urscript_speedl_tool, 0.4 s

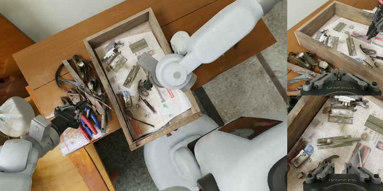R 7 838 209, -24 95 18, 56 -1 83, 21. L -201 759 109, 37 71 60, 85 0 -53, 4. Camera 906, 0 99 17, 100 0 0

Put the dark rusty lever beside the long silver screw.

speedl(in_tool([-0.006, -0.046, 0.016, -0.02, 0.08, 0.08]), a=5) # right
rq_move(199) # right
speedl(in_tool([0.000, 0.000, 0.000, 0.00, 0.00, 0.00]), a=5) # left
rq_move(245) # left
